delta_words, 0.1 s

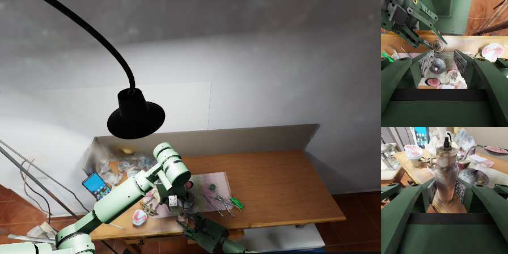R -44 853 288, -68 50 54, 62 0 78, 36. L -66 751 302, 4 100 -4, -100 4 -8, 44. Base. Camera 903, -1 70 71, 100 1 0

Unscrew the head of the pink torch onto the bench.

R right 0 close 7 L right 17 up 2 near 11 tipaway 2 cw 5 tipleft 2 open 2 B500500500
